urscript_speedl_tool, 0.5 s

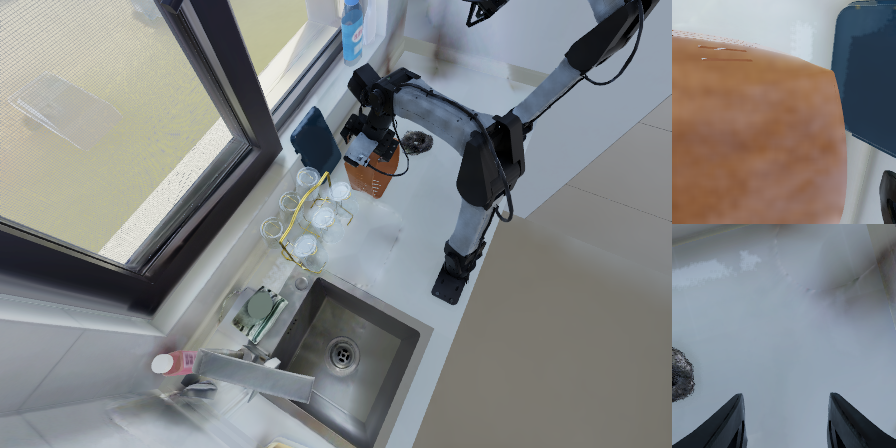R 339 515 840, -30 91 29, 70 1 71, 42. L 27 655 525, -24 96 15, -84 -29 45, 98. Camera 818, -7 91 42, 100 8 0

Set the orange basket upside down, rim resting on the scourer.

speedl(in_tool([0.000, 0.000, 0.000, 0.00, 0.00, 0.00]), a=5) # right
rq_move(147) # right
speedl(in_tool([0.002, -0.009, 0.022, 0.09, 0.01, 0.01]), a=5) # left
rq_move(0) # left
